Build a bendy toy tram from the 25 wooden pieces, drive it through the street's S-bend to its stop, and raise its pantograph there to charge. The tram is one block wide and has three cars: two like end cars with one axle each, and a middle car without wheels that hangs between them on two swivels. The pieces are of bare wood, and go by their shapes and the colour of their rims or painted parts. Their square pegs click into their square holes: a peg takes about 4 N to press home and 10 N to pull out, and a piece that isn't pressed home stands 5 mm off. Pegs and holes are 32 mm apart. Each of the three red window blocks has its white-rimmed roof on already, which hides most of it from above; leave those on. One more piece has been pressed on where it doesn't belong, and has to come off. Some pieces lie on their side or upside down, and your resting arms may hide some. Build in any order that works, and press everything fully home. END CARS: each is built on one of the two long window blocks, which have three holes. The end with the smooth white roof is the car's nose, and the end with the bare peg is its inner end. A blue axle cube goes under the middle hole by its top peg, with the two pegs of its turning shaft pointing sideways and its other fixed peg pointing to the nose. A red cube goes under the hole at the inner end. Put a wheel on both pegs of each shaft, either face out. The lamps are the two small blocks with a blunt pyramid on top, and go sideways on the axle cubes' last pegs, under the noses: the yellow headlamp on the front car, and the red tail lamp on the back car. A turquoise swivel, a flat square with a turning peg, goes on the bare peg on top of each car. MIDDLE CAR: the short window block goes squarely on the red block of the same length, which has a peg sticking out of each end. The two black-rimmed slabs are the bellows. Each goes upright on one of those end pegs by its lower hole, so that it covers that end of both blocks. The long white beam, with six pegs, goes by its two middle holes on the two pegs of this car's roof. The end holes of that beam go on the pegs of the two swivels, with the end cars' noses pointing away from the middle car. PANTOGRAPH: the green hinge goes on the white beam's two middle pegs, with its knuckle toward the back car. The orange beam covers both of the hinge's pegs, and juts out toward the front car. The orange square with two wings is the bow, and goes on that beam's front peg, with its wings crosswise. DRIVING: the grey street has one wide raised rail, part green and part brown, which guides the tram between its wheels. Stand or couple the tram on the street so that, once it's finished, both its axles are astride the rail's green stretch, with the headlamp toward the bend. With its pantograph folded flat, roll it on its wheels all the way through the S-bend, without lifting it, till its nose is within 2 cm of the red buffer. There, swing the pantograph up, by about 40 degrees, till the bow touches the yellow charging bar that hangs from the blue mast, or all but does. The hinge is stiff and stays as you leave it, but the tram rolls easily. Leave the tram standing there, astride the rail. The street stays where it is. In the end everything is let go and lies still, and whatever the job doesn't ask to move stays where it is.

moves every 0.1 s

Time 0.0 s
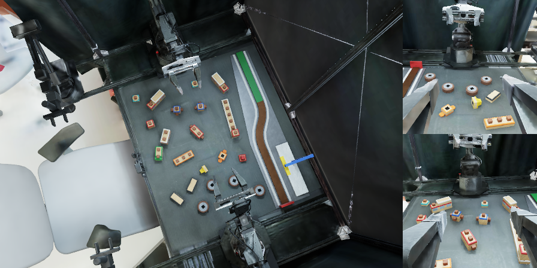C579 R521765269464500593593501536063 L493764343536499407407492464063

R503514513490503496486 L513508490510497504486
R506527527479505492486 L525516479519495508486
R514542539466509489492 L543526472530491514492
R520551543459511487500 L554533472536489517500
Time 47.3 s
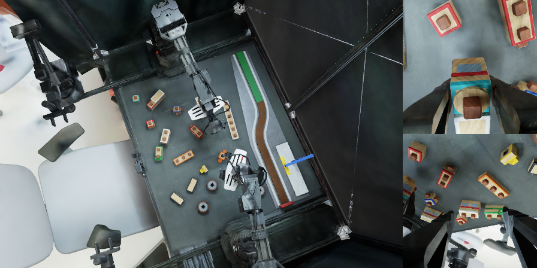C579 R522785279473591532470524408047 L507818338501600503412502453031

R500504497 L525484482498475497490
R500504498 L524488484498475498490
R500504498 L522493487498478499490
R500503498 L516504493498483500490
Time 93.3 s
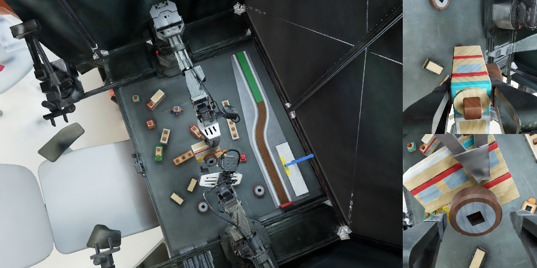C579 R511771280475565571595532503062 L513772290523577441527436428031

R499497500
R498498500
R501493494 L489515506505504505490
R504487488500500500500 L478529514509507509490
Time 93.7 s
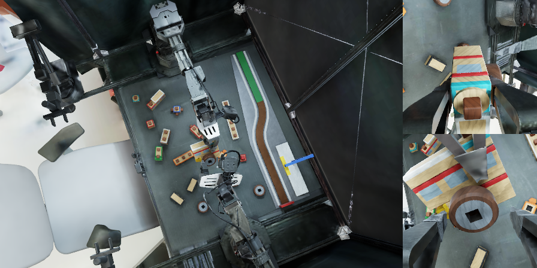C579 R511770279475565572594533504062 L510774291519579442527439425031

R510495487496502498500 L466541525513511513490
R514503490493504497500 L458546532515513516490
R522523495486509496500 L460537533513512515490
R528537500481512495500 L466526533510510512490
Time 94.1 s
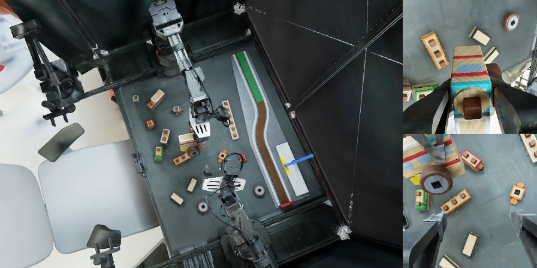C579 R516774274481574565596529495062 L497788301498589455523456413031

R537554500475516494500 L485502527503502504490
R542563498472518494500 L501485522499496497490
R544569489469519495500 L518466516494490490490
R544570482467519496500 L528455512491486486490
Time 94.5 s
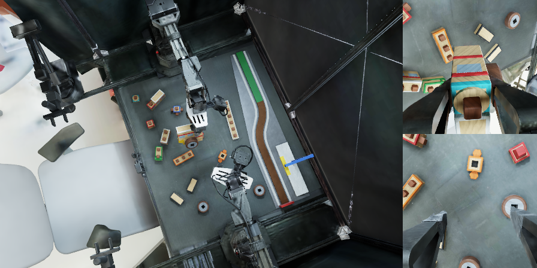C579 R530795273498592539593516468062 L497780308505587452526452416031

R540563476467518498500 L527458509491487487490
R535558473468517499500 L523463507492490489490
R524547475475512500500 L514477502494494493490
R515539479481508501500 L508488500497497496490
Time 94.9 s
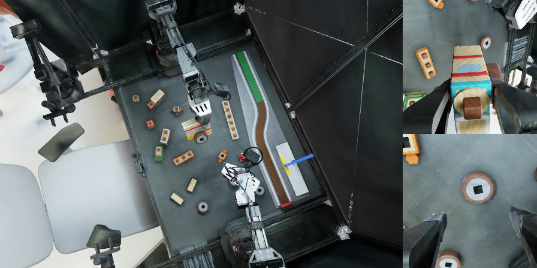C579 R540813265503600506586500448062 L504769311520582446529442424031

R503531487489502502500 L504497498
R496528494494498503500 L502499498
R496517497498498502500 L501500497
R498509497 L501500497
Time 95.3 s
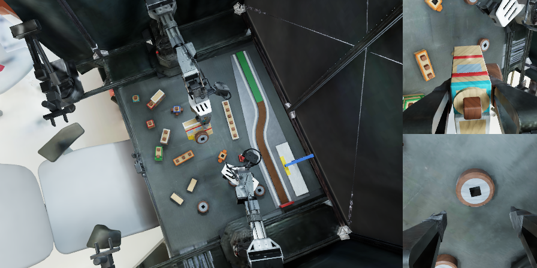C579 R540821263501600499586499449062 L505769311521581446529442424031

R500503497 L501500497
R500502496 L501501498
R501502496 L501502498
R501502496 L500502499
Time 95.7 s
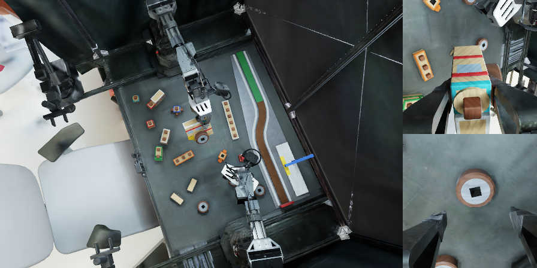C579 R539822263501600499586499449062 L505768310521581445529441424031

R500501497 L500502499
hold
hold
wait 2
R500511501
